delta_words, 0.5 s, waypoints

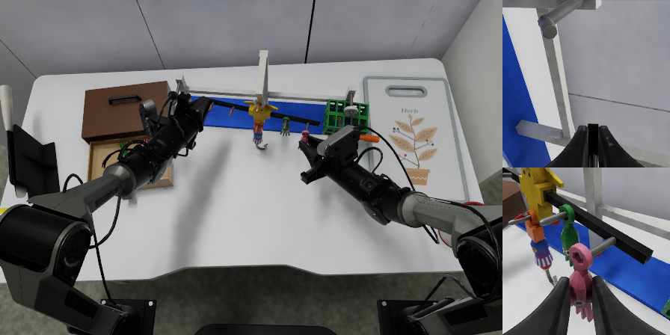R 94 706 361, -59 33 74, 80 9 59, 15. L -136 674 451, 41 30 86, 8 -95 29, 7. Camera 844, -4 92 40, 100 4 0

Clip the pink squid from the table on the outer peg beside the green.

R right 4 down 3 away 15 tipaway 0 close 15 L right 0 close 7
